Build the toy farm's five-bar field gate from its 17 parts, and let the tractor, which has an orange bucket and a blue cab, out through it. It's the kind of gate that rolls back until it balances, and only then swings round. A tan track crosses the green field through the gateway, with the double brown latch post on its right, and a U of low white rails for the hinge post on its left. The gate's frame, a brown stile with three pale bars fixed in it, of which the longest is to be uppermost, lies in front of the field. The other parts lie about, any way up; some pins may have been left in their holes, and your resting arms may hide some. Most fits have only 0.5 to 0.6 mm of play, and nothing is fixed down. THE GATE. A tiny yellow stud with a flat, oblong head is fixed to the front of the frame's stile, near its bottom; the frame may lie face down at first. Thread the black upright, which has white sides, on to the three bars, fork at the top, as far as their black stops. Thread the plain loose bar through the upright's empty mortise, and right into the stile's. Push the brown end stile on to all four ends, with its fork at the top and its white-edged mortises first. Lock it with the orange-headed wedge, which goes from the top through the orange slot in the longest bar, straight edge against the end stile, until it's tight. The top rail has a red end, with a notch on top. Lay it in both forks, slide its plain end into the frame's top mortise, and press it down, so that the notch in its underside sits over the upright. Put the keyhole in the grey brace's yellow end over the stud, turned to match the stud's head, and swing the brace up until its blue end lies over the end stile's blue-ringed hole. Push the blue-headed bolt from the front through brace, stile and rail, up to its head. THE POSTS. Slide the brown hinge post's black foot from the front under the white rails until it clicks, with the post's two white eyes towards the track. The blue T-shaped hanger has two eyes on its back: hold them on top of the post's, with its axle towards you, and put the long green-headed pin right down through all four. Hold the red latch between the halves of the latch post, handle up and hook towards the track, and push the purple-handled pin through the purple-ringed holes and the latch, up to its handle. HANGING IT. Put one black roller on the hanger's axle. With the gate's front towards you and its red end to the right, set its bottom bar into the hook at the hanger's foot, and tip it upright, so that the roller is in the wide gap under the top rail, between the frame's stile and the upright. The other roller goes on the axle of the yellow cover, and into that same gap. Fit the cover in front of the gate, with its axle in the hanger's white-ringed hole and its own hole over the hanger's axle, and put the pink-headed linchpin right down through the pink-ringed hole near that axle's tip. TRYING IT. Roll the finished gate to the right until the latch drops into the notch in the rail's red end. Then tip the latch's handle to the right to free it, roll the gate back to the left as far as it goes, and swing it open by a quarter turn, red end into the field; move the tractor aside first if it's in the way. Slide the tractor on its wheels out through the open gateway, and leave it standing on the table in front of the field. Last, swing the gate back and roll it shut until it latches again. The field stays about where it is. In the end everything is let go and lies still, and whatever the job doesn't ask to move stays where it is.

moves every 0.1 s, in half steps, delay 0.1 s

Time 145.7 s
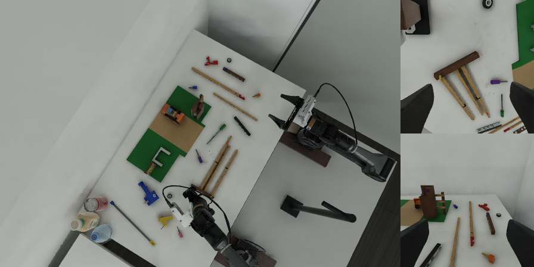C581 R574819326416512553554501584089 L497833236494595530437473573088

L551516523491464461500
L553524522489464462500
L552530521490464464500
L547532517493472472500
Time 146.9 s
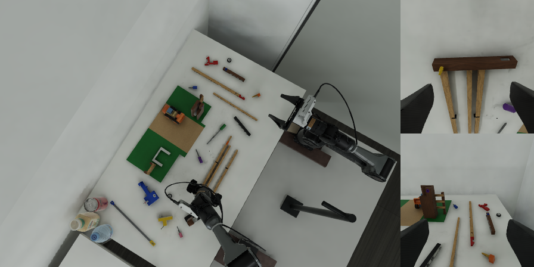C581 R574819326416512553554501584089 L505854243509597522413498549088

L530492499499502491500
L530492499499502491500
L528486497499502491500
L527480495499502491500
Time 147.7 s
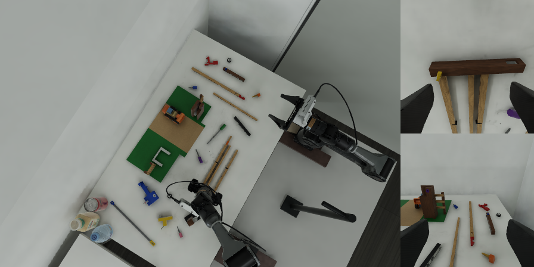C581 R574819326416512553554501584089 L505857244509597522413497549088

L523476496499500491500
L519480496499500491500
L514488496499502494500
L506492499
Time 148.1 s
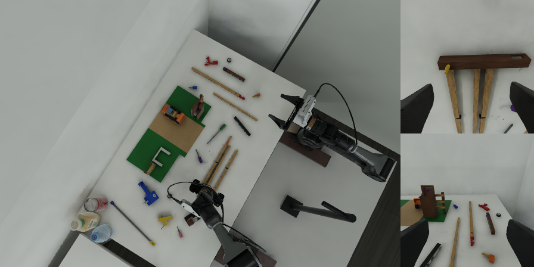C581 R574819326416512553554501584089 L508855243512597522413500549088

L500494500
hold
hold
hold
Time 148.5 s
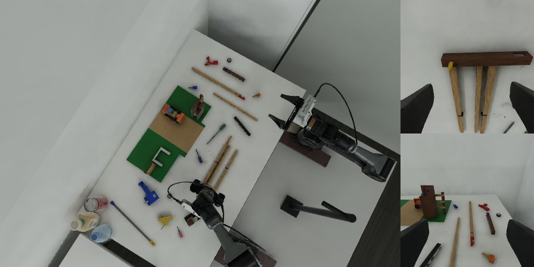C581 R574819326416512553554501584089 L508854243513597521413501550088

hold
L498514501500498500500
L498526501
L497524502
L499532498498498501500
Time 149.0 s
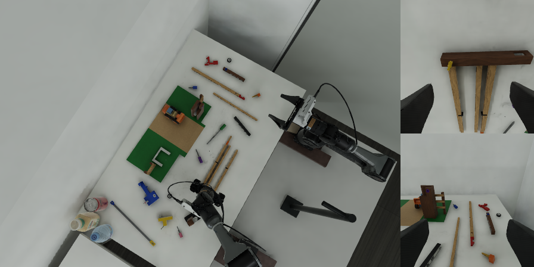C581 R574819326416512553554501584089 L508855243513597522413501550088

L501534497
L501536497
L503532498
L503530498
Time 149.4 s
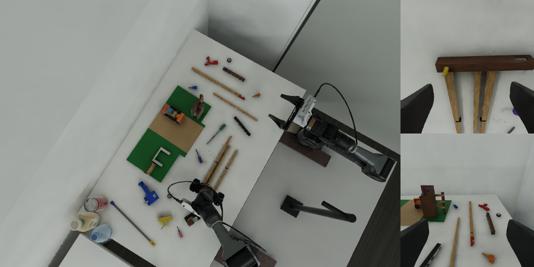C581 R574819326416512553554501584089 L508858244513597522413500549088

L505530497
L505532497
L505530497
L502522496
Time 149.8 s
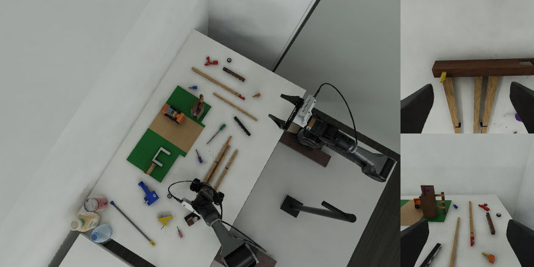C581 R574819326416512553554501584089 L508861244513597522413500549088

L502518496
L504514495
L503514494
L503514494498498501460
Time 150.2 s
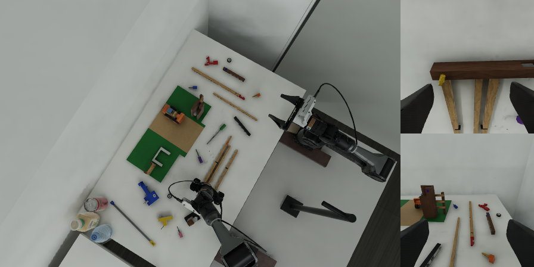C581 R574819326416512553554501584089 L508861244513597522413500549088

L503514494498498501460
L502510496498498501460
L502508496498498501460
L502508496498498501460
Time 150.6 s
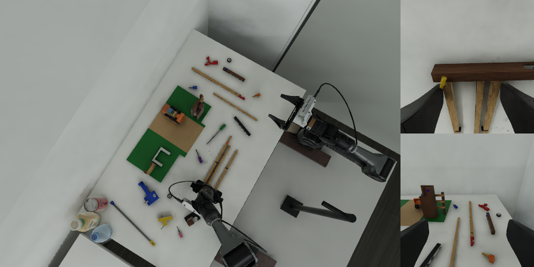C581 R574819326416512553554501584089 L508862244512597522413500549065

L502508496498498501460
L502508496
L502508496
L502508496
L502508496
L503508498
L503508498
L502508496
L502508496
L503508498
L503508498
L502508496
L502508496
L503508498
L502494496
L502482492497498499490
L500456493497500499490
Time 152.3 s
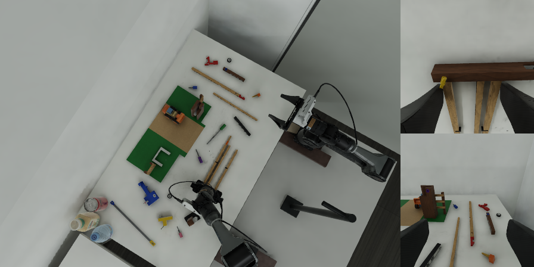C581 R574819326416512553554501584089 L508862244512597522413500549065

L495430496497504499490
L483414498500522504490
L472410500502536508490
L466434494503546510490
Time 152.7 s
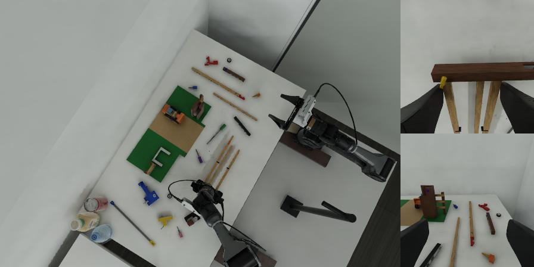C581 R574819326416512553554501584089 L508854244514597520415501553065

L464454491503552510490
L464472491505552509490
L464482494506552506490
L464494494505552504490
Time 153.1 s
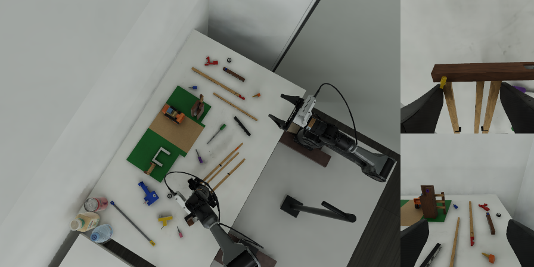C581 R574819326416512553554501584089 L503848244515597519433496574065

L464498494505552504490
L465504493501552502490
L464508491500552500490
L470516488494546494490
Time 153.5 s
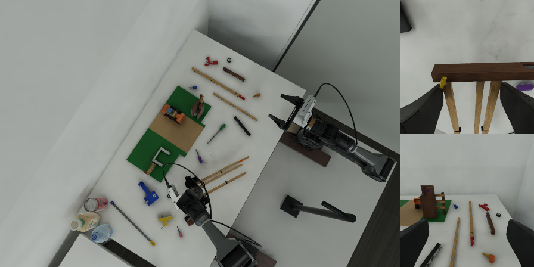C581 R574819326416512553554501584089 L498850243519597515457494590065

L473520486489540490490
L483524491490524492490
L492520495495512496490
L496514498
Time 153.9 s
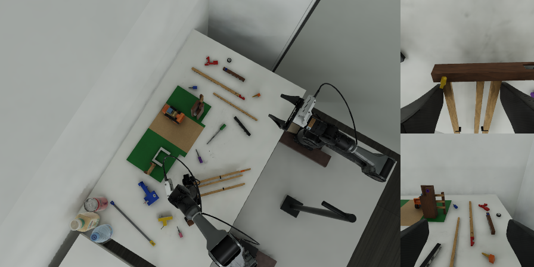C581 R574819326416512553554501584089 L494856242526596507474500597065

L496506500
L497506499
L500506496
L501504495
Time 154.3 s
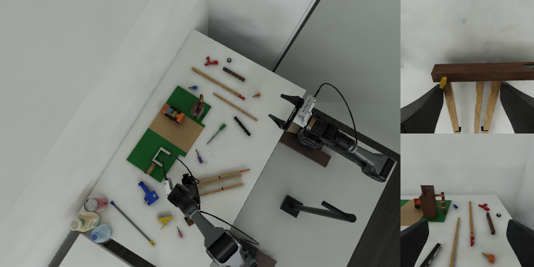C581 R574819326416512553554501584089 L493860243526596507475500597065

L501504495
L502506496
L502504496
L502498496
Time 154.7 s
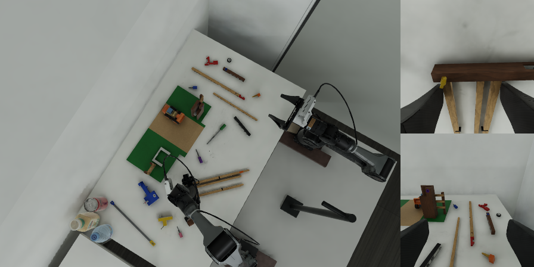C581 R574819326416512553554501584089 L493862242525597507475500597065

L502496496
L502496496
L502496496
L502496496
L503496498
L503496498
L503496498
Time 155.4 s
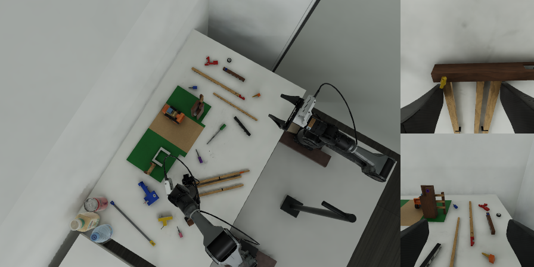C581 R574819326416512553554501584089 L493862242525596507476500597065

L503496498
hold
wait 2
R494490501496500493460
R489480504494500485460
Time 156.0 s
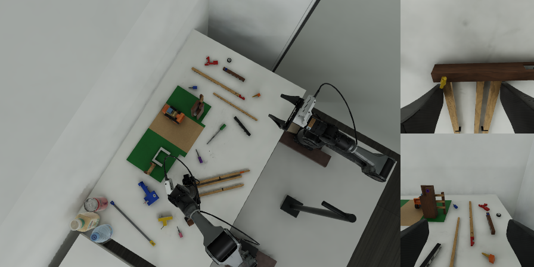C581 R574819326416513553554501584081 L494862242526596507475499597065

R480474509489500477462
R471470515485500471482
R463478520482502466494
R459484524481502465500
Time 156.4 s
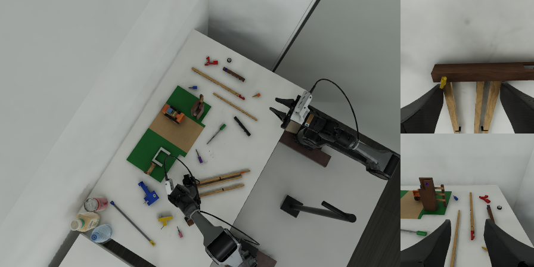C581 R571817327419528551553500585037 L494862242526596507475500597065

R455492526479502464500
R452496528480502463500
R453502527482502466500
R456504528484502470500
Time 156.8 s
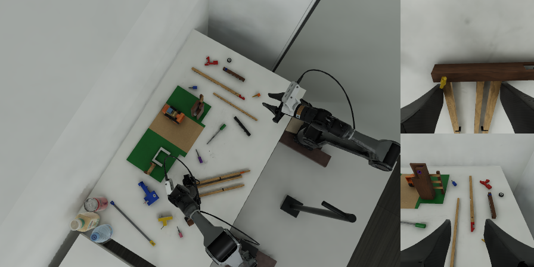C581 R564816331428551547554500584037 L494862242526596507475500597065

R466510513482502478500
R473514497478502483500
R474524483471502482500
R474528476466504481500
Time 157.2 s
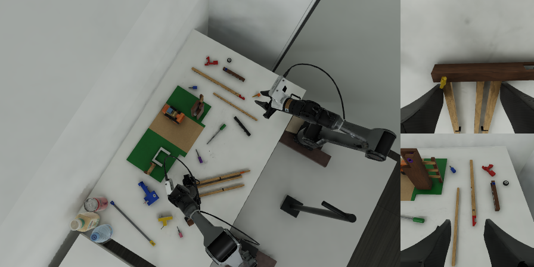C581 R558820333437566541555501583037 L494862242526596507475500597065

R473534470463506477500
R474538467461508474500
R476540463462510471500
R479540461463512468500
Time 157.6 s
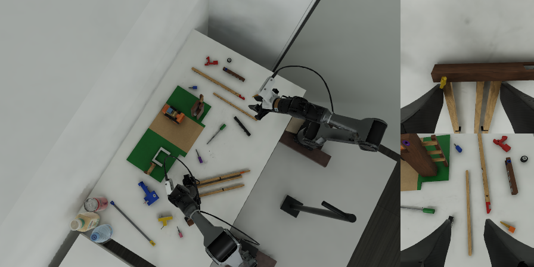C581 R553827329448581528559510580037 L494862242526596507475500597065

R485542458466512466500
R490544455469514463500
R495546452470514462500
R499546452473516458500
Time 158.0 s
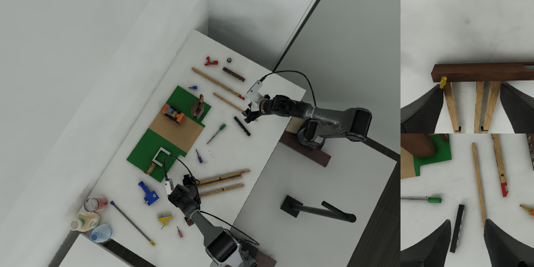C581 R548834324462591516565513575037 L494862242526596507475500597065

R506548450476516456500
R511544452479514457500
R518526464485510467500
R523520468487508470500
